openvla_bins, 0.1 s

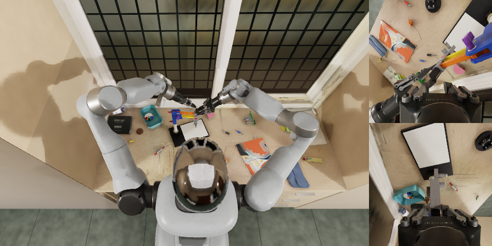R 80 -61 1244, -69 40 61, 6 86 -50, 22. L 49 -96 1198, 64 29 71, -65 -28 71, 32. Camera 1309, -2 -50 -86

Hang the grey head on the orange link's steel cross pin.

128 126 129 128 125 124 0 128 128 128 128 128 128 81
